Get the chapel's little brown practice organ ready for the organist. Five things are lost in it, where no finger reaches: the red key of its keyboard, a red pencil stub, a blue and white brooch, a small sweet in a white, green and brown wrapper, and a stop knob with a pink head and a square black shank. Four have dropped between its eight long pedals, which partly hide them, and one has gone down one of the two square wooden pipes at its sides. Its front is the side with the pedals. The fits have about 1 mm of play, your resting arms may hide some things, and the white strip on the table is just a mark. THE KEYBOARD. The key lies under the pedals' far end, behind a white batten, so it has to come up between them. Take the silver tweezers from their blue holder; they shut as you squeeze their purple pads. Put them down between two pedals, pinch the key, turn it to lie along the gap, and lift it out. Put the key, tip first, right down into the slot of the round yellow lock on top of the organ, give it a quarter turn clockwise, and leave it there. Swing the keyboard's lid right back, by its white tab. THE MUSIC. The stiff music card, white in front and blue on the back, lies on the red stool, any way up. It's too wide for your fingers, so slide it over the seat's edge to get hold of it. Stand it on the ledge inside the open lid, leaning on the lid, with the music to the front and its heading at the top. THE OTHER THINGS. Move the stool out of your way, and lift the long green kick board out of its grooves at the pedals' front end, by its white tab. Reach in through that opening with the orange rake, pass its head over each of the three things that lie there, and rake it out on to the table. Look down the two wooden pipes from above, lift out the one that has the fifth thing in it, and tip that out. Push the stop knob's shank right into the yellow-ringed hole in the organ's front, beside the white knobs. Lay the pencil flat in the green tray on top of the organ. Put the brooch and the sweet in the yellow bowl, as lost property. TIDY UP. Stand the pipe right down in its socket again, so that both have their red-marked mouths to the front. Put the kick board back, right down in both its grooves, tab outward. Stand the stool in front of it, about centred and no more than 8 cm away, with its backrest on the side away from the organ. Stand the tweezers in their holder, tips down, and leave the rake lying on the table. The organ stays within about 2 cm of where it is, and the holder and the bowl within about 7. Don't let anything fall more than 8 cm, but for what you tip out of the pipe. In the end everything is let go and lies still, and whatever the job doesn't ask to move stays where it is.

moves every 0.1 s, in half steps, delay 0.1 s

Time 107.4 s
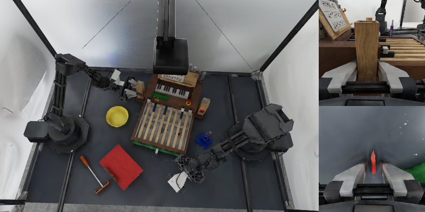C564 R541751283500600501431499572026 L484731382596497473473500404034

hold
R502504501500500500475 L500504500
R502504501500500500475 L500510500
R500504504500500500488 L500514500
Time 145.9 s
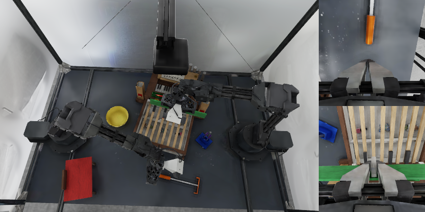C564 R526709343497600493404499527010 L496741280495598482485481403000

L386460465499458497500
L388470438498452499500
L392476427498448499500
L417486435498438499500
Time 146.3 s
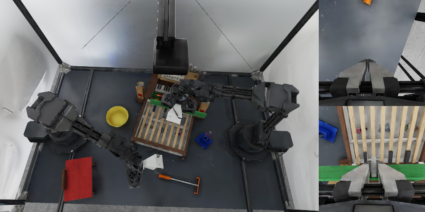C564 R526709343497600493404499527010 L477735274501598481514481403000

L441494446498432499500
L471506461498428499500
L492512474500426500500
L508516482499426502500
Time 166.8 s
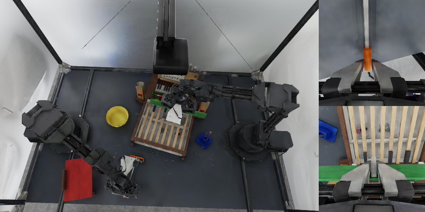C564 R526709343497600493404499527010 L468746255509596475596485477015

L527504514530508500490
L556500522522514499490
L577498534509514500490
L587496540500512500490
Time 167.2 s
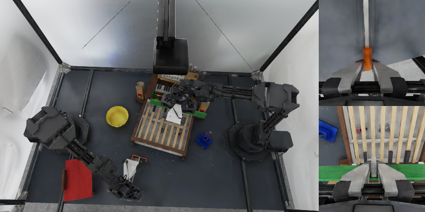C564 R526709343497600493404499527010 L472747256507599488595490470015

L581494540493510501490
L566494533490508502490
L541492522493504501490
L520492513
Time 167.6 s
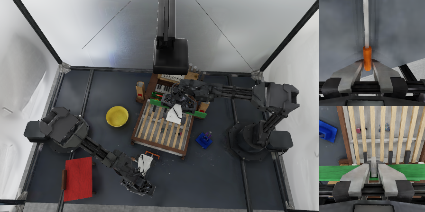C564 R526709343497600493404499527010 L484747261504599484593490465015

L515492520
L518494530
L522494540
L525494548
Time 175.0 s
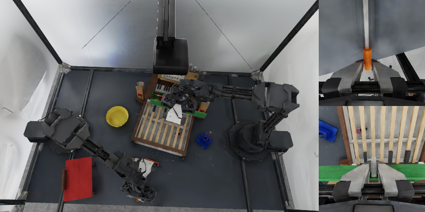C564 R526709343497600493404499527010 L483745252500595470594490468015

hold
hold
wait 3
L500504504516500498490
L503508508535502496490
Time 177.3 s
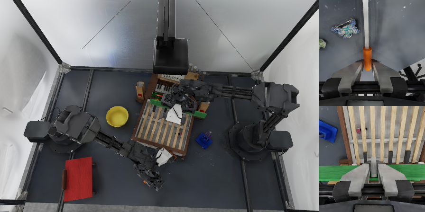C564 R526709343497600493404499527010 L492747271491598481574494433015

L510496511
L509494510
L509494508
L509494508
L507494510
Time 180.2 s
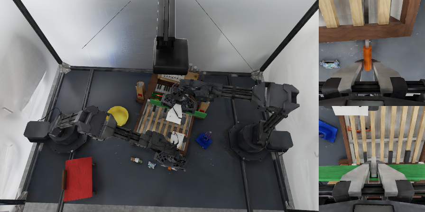C564 R526709343497600493404499527010 L521745288505599489595492469015

L514510537
L506510520
L501508507
L500510500
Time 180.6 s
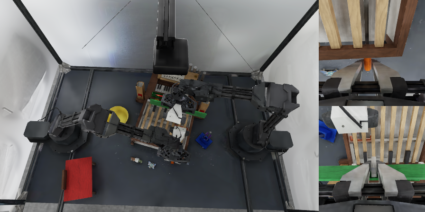C564 R526709343497600493404499527010 L524745293505599490596492473015

L498508499492502503490
L500506500485500504490
L499504502480500506490
L499504506479498508490
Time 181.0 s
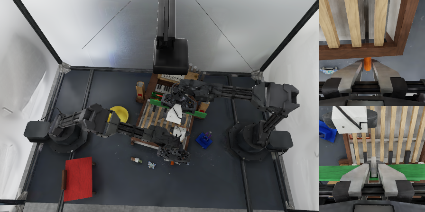C564 R526709343497600493404499527010 L523745292503599484596492472015

L499504506486498507490
L500506504494498504490
L490508483497502503490
L480508461497504503490
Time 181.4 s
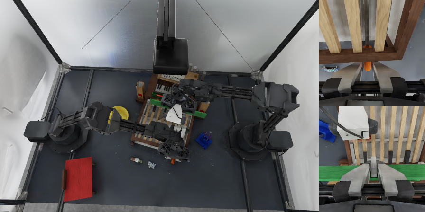C564 R526709343497600493404499527010 L524745293502597478596492473015

L460508452497514503490
L442508444497522503490
L433498444497526501490
L431494448497526501490
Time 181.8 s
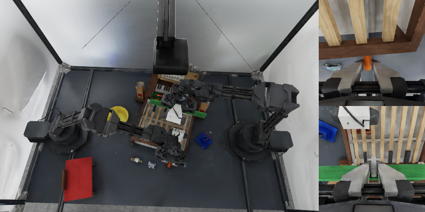C564 R526709343497600493404499527010 L518747288498597477594493466015

L432492455497526501490
L433494460497528501490
L430492461497530501490
L424494458497532503490
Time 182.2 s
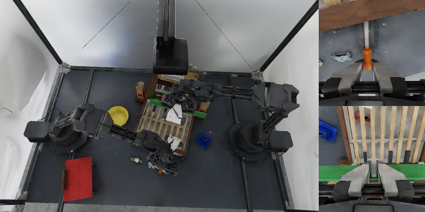C564 R526709343497600493404499527010 L508747281494597476587493451015

L420496458497534503490
L420496458497534503490
L427494457494530504490
L434496456493524506490
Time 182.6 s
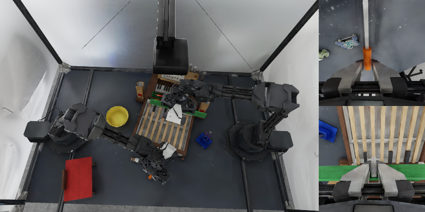C564 R526709343497600493404499527010 L496746275488596476575493434015

L453498468495514507490
L461498470496510505490
L465498470498508505490
L466498468498508504490
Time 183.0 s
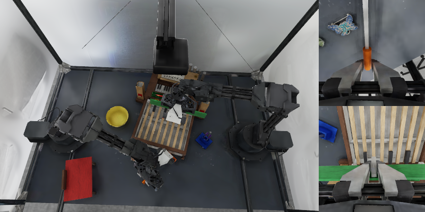C564 R526709343497600493404499527010 L490746269484595475569493428015

L470498474498506504490
L475498478
L477498483498504504490
L477498483
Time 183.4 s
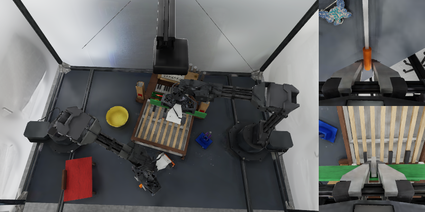C564 R526709343497600493404499527010 L487746265482595475567493426015

L476498481
L476498481499504502490
L476498481
L480498485
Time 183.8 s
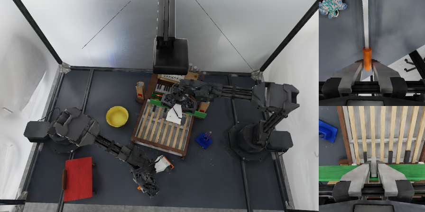C564 R526709343497600493404499527010 L485746263481595475566493425015

L486498492
L486498496
L488498497
L488500497
L488498497
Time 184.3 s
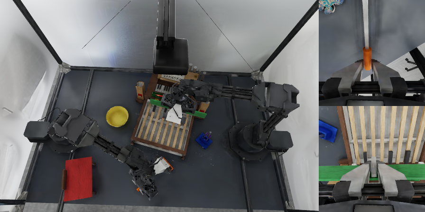C564 R526709343497600493404499527010 L484746262481595475565493424015

L493498497
L493500497
hold
hold
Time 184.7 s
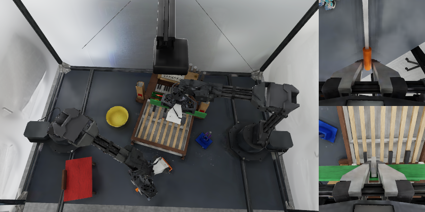C564 R526709343497600493404499527010 L483746261481595475565493425015

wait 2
L499500502507502494490
L500498504515502487490
L501496503519502482490
L501498503519502482490
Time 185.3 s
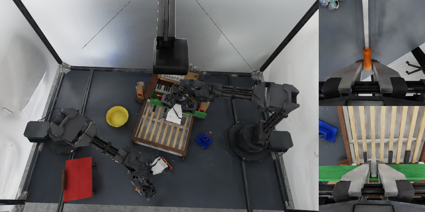C564 R526709343497600493404499527010 L483746262483596478565494425015

R488508473 L477498507512512488490
R474514449 L454496510507524494490
R459526414 L425492513503538499490
R448532394499496497492 L406494511499550502490
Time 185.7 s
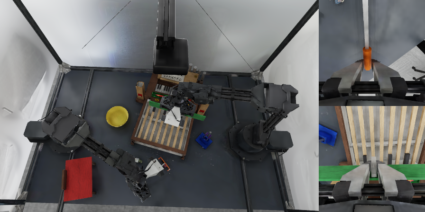C564 R524710339497600493404499529010 L477745263489599487558495419015

R441532387 L419496506500560504490
R439532386 L438500501499566506490
R441534387 L462504497501568507490
R441532387 L479506493501568507490
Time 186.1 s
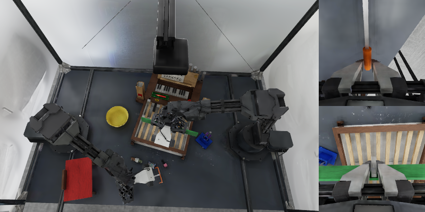C564 R514716320499600492404501528010 L464743263483598491525495403015

R441532387 L491520492501556507490
R441530387 L497538492501544507490
R457542420498498499492 L502546496502524505490
R473554453497498497492 L505544498501510503490
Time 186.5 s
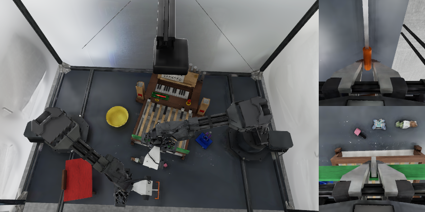C564 R505722301499600492404501527010 L462745262478597496493495400015

R487554490498500495492 L507532499
R494550513 L506522501
R498540523 L504518500
R505540528 L504516500
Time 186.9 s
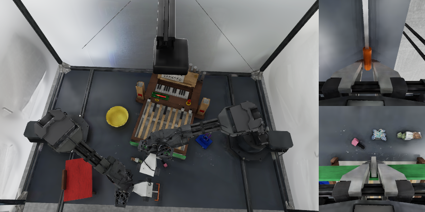C564 R502731299501600491404504526010 L462748261478597497491495401015

R508536521 L504516502
R508534512 L502516501
R506524507 L504510502
R505514502 L504504500
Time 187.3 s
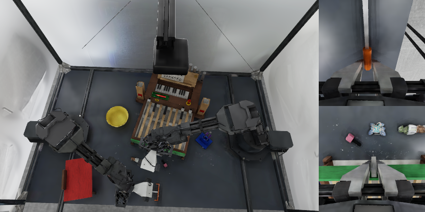C564 R503737303501600491404503527010 L462749262477597497490495401015

R504506500 L504502500
R504506500
R502504501
R504504500
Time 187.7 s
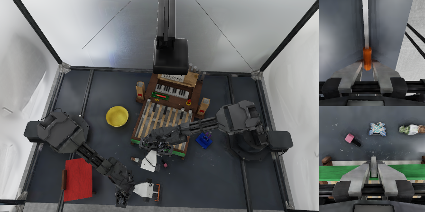C564 R503738303501600491404503527010 L462750261477597497490495401015

R503504499
hold
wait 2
R501508503
R502516505
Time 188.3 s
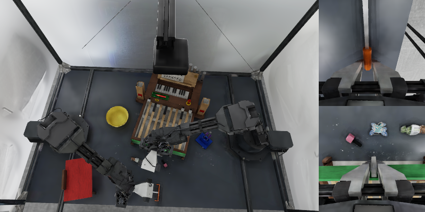C564 R503738303502600491404504527010 L462750261477597498490495401015

R499518506
R498518505
R493512506
R489508504
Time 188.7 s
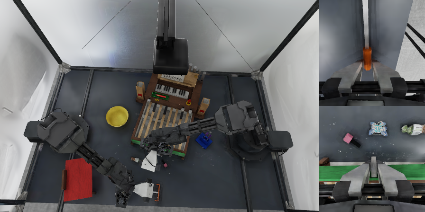C564 R503741303502600491404504527010 L462750261477597498490495401015

R488504501
R490502502502500505492
R490502502503500508492
R493508501503500508492
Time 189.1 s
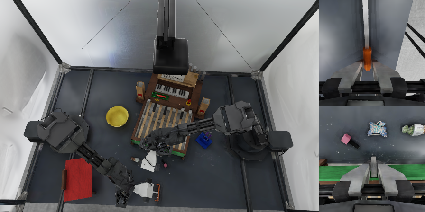C564 R503743304502600491404504527010 L462750261477597498490495401015

R497510501503500508492
R499510502502500505492
R497504501
R498504499
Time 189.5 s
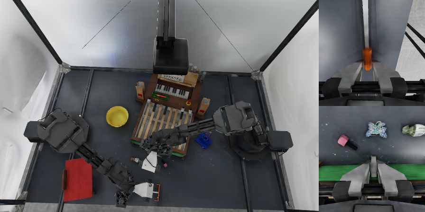C564 R503745304499600492404501527010 L462750261477597498490495401015

R500508500
R500510500
R500506500
R500506500
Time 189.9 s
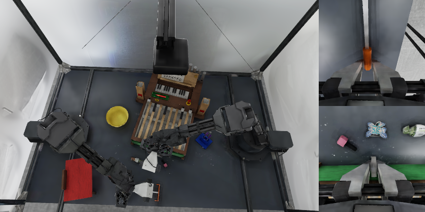C564 R503746304498600492404500527010 L462750261477597498490495401015

R500506500
R500504500
R500504500
R500504500
R500504500
R500504500
R500504500
R500504500
R500504500
R500504500
hold
R500504500
R500504500
hold
R500504500
R500504500500500500522 L500500500500500500514
R500502500499500502522 L498500499500500500514
R500500500500500500516 L498500499500500500511
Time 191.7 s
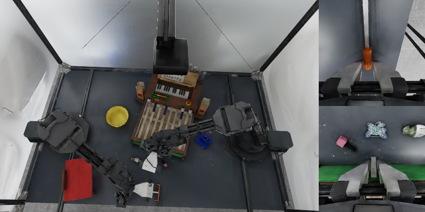C564 R502747304498600493404500527021 L462750261477597498490495401021

hold
R500496500
R497496501
R496496498
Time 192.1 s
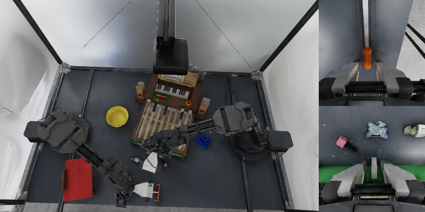C564 R503747304498600493404500527030 L462750261477597498490495401027

R497466501
R497442501
R504414495503492503500 L487476505
R513396490505486509500 L473450506
R543416471511462509500 L463440540501508494500
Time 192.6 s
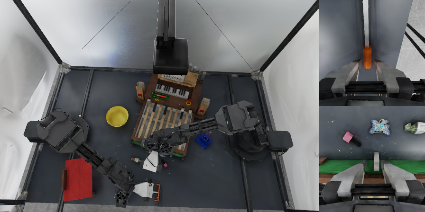C564 R504740304500600494403502525030 L462748262477597497490495401027

R578446458519442506500 L455446572501514487500
R596474441524432506500 L481458599502518481506
R596482435524430506500 L512468612500518480506
R588490434524430506500 L550474616500518480506
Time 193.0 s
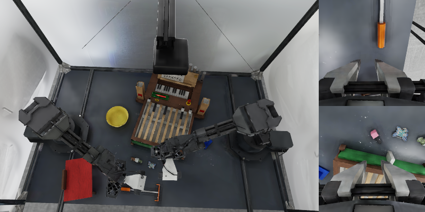C564 R517732297497600505400498492030 L457739273484599499480496402031

R585498430524430504500 L567478612500516480500
R569502438522442505500 L588484589500514480505
R555504450518452504500 L598490569501514483500
R532502472510472502500 L578514541501510487500
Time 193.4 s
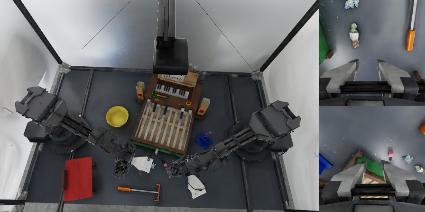C564 R531732285491598516411499455030 L469735291496600500470498405037

R515500491504488502500 L552540521501506494500
R506500501 L524534506
L512518499
L506506501
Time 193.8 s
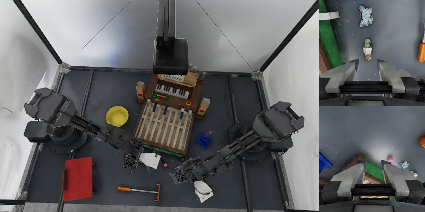C564 R533732283489598518415499448030 L477739295500600500466500406038

L506504501
L506504501
L506502501
hold
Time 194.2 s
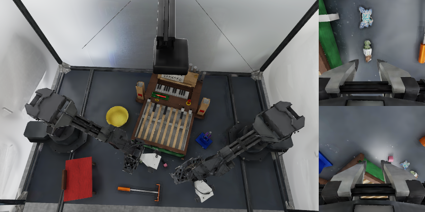C564 R533732283488598518415499448030 L477740295500600500466500406038

hold
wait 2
L497520501500496500500
L501536503500492500500
L497550503502494501500
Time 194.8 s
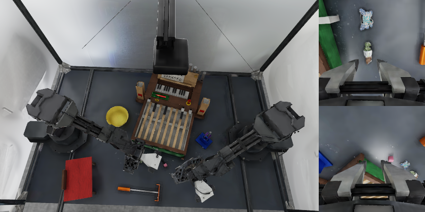C564 R534732283488598518415499448030 L478741295501600500466500406038

L489558504501494503500
L488548503
L486538503
L488522503
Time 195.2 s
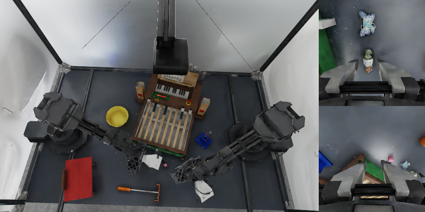C564 R534732283488598518415499448030 L479749295502600500468500405038

L487514505
L488508503
L486508503
L487508505503498503462
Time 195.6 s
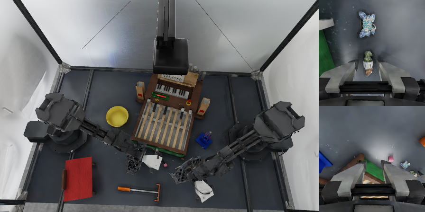C564 R534732283488598518415499448030 L479750295502600500468500405038

L488504501501500503462
L493502501499500502476
L493504501501500503481
L496502500502500501481
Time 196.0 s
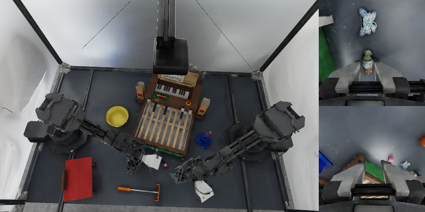C564 R534732283488598518415499448030 L478751295501600500469500405020

L496500500500500500481
L496502500
hold
L495476502
L495454502
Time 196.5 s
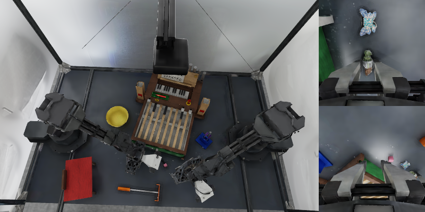C564 R534732283488598518415499448030 L478751295501600500469500405020

L485432529500490500490
L480422550499480497490
L472420579500470496490
L463424595499464497490
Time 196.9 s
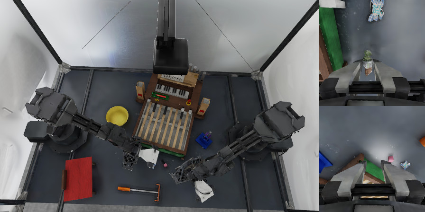C564 R534732283488598518415499448030 L474742301499600501476500403020

R472502505 L454434604499460497490
R444506508 L453442606499460497490
R408514516 L449458611499460497490
R388520525 L447468612499460497490
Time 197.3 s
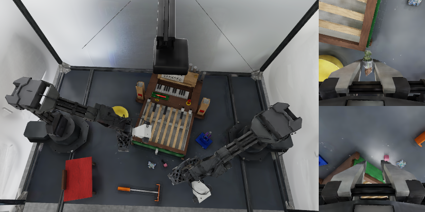C564 R528732283487598517416499446030 L465732319499600500500500400020

R417538525 L446486614499460497490
R452554520 L446500614501462498490
R478538510 L449512611501464498490
R487520505 L453518606501466498490
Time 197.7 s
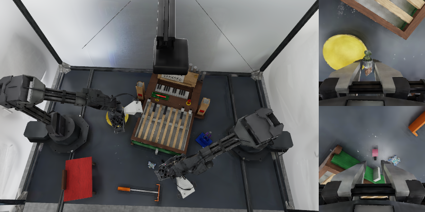C564 R516738286488598518415499447030 L455730339499600500525500403020

R489504504 L471536570501478498490
R491504505 L489550535501490498490
R491504505 L499540506
R493504506 L502520501
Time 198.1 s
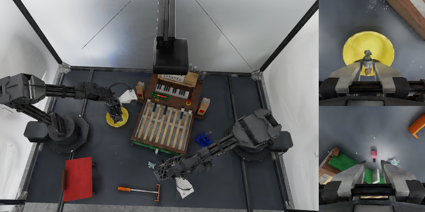C564 R516740286488598518415499447030 L450736350500600500538500407020

R495502502 L504506500
R497502503 L503504499
L504502502
L503504499
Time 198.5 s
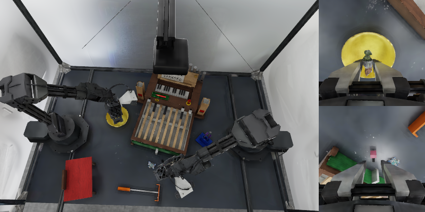C564 R515740286488598518415499447030 L450737350500600500538500407020

hold
hold
hold
hold
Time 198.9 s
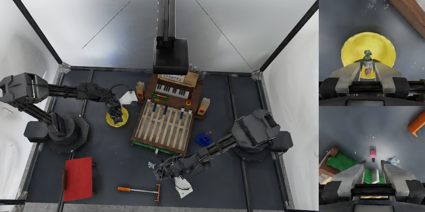C564 R515740286488598518415499447030 L450738350499600500537500407020

L504498502
R497516507 L504514502
R494534513 L506532501
R493546516 L506542501
R499554517 L503546499
R503546512 L497540497
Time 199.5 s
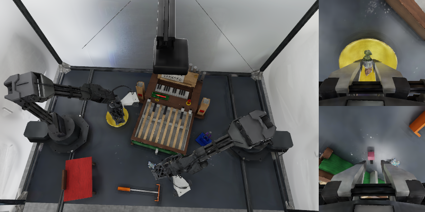C564 R513745288487598517415498447030 L452743351501600500537500407020

R507538510 L493534495500500500490
R508522506 L493522495
R509514504 L492512494
R510506502 L492506494499500502514
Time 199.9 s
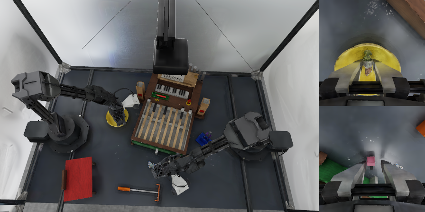C564 R512750289487598517415498447030 L452748351501600501537500407020

R512506503 L492504494499500502514
R512506503 L492504494499500502511
R511506505 L492504494
R508504501 L493502495
